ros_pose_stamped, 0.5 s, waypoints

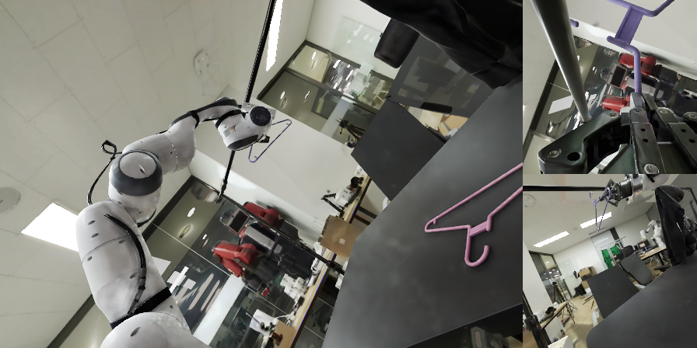R 818 180 659, 58 78 23, 37 -1 -93, 6. Camera -53 -562 327, 68 71 19, 48 -23 -85
pose: {position: {x: 0.8177, y: 0.1799, z: 0.6587}, orientation: {x: -0.613, y: 0.103, z: -0.356, w: 0.698}}
gripper: {position: 0.0061}

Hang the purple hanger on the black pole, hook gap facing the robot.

pose: {position: {x: 0.8145, y: 0.1799, z: 0.6715}, orientation: {x: -0.620, y: 0.098, z: -0.350, w: 0.695}}
gripper: {position: 0.0000}
